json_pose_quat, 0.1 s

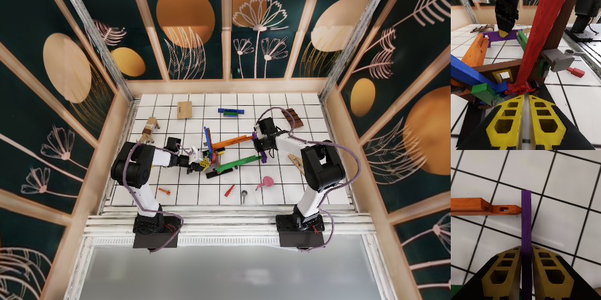R 375 -162 48, 44 15 -88, 30 -95 -1, 12. L 269 101 46, 3 -91 -40, -100 -4 0, 4. Camera -182 3 951, 51 1 -86, -1 -100 -1
{"right": {"position": [0.375, -0.162, 0.048], "rotation": [0.043, -0.959, -0.148, -0.238], "gripper": 0.012}, "left": {"position": [0.269, 0.101, 0.046], "rotation": [0.380, 0.605, -0.580, 0.392], "gripper": 0.004}}

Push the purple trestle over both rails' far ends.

{"right": {"position": [0.378, -0.163, 0.049], "rotation": [0.040, -0.959, -0.146, -0.241], "gripper": 0.000}, "left": {"position": [0.274, 0.098, 0.041], "rotation": [0.369, 0.612, -0.582, 0.386], "gripper": 0.003}}
